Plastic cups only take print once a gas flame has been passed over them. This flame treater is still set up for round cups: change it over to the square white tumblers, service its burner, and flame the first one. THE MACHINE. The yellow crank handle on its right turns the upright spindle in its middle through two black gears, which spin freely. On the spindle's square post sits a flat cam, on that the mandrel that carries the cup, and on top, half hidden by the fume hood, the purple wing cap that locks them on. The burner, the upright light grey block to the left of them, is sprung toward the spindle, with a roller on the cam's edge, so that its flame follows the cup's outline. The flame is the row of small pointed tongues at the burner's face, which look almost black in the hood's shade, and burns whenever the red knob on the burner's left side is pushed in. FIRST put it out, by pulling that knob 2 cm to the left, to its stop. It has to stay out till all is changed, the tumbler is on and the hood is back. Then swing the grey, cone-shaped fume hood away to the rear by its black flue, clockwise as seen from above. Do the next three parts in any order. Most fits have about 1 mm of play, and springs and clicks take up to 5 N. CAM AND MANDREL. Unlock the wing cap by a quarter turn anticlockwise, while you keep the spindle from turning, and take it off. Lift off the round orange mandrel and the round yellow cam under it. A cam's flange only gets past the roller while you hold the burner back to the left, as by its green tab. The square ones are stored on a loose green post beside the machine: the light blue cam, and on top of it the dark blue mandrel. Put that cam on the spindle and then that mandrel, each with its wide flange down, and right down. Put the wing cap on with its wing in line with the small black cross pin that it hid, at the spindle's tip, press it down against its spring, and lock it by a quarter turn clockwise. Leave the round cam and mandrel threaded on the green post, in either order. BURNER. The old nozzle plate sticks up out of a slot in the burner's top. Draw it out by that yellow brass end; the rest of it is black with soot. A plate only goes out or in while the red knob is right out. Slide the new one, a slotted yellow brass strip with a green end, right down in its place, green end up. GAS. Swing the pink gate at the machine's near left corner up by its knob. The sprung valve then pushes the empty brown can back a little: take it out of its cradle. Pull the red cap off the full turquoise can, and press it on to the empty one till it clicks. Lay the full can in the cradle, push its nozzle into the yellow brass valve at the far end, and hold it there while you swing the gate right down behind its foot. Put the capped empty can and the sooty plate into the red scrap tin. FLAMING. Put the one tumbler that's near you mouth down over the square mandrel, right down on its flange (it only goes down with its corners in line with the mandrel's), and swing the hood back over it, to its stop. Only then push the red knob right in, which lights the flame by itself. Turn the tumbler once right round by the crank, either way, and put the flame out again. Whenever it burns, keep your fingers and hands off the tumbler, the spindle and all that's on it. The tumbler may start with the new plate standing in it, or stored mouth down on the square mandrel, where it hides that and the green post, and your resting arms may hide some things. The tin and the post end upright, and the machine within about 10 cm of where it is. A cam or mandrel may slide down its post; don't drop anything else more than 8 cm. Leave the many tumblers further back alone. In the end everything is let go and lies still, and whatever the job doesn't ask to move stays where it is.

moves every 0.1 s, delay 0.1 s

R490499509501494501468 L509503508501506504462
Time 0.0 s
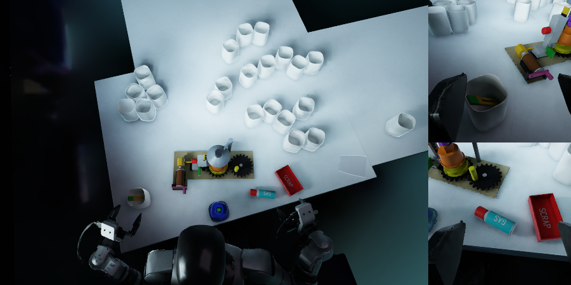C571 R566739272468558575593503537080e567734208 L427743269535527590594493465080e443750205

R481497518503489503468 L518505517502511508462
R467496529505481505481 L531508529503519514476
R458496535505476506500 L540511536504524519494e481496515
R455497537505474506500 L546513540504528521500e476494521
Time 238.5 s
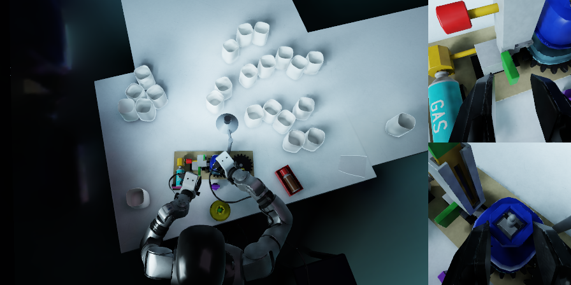C571 R505765319451565558575499566035e557733260 L483771306527558577594501467031e441752238

R500500500500500500515 L468480492502506499500
L464476491502507498500
R503493497 L465475492502507498500
R505485494 L470477494502506497500
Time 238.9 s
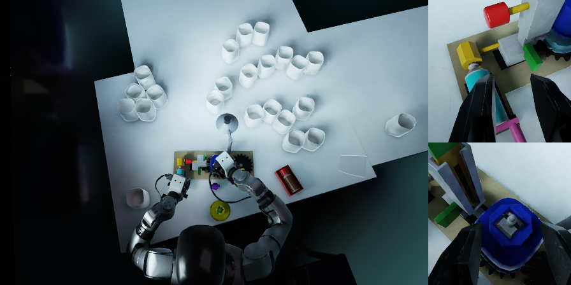C571 R505764319451565558575498566049e558733260 L472766302531557576592502460031e433748235

R506478491 L484483499503503497500
R507476489 L493490501502501498500
R505477483499494500481 L498495502
R503478478499490499481 L498498501
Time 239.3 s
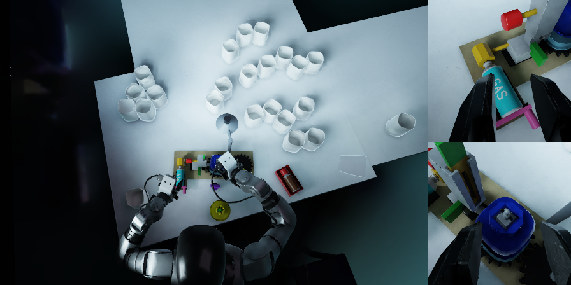C571 R508758316451565558575498566045e561730259 L466761301536555575590500456031e427743232

R497492474498483497489 L497498501
R493503473497478496500 L497499501
R494514476497476495500 L498499500
R495517479498477495500
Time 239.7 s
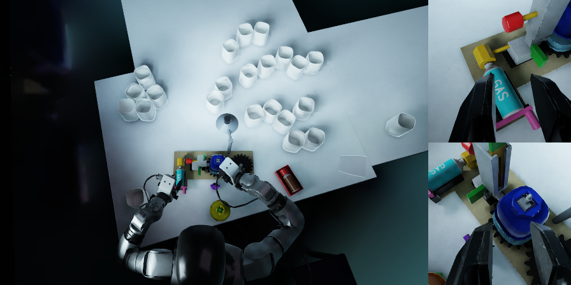C571 R508756307443569545560498580031e565726258 L466761301536555575590500457031e427743231

R496518483498478495500
R497519485498479495500
R499522485498479495500
R501523483498478494500
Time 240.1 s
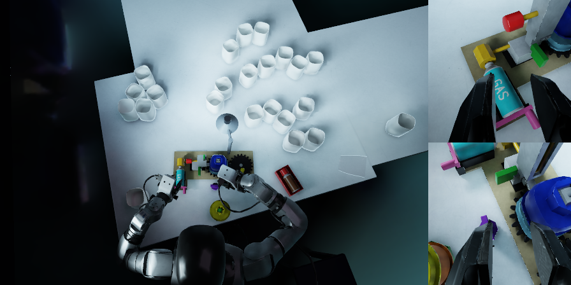C571 R506764300436573524534498594031e566724257 L466761301536555575590500457031e427743231

R501522484498478494500
R501521485498478494500
R501515491499486497500
R501507496500494498500
